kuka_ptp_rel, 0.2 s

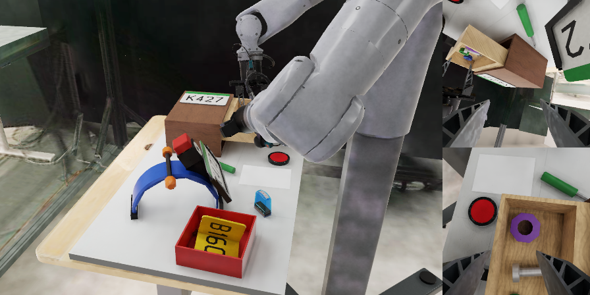R joints -51 -25 18 -76 5 -8 63, 314 -326 138, -12 34 -93, 98 17 -7, 49. L joints 52 -49 6 -107 115 4 -22, 328 -81 213, 51 -72 -47, 70 67 -27, 55. Camera 131 865 680, 20 -85 -49, -97 -23 0

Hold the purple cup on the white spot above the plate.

R: PTP_REL {A1 4.15, A2 -6.18, A3 -2.03, A4 6.93, A5 -6.32, A6 -16.43, A7 4.53}
R: GRIP(49.7)
L: PTP_REL {A1 3.75, A2 -5.62, A3 -0.69, A4 1.37, A5 3.99, A6 1.17, A7 -7.60}
L: GRIP(55.4)
